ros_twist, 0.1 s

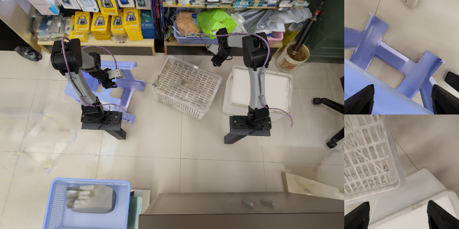R 422 -256 391, 9 6 -99, 80 -60 4, 57. L 257 388 384, 11 -32 -94, -94 -35 1, 56. Camera -284 -1 1507, 29 2 -96, 4 -100 -1

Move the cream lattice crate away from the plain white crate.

right_twist: {linear: {x: 0.006, y: 0.030, z: -0.090}, angular: {x: -0.05, y: 0.12, z: 0.21}}
right_gripper: {position: 0.056}
left_twist: {linear: {x: -0.004, y: -0.084, z: -0.010}, angular: {x: 0.03, y: 0.02, z: -0.18}}
left_gripper: {position: 0.056}
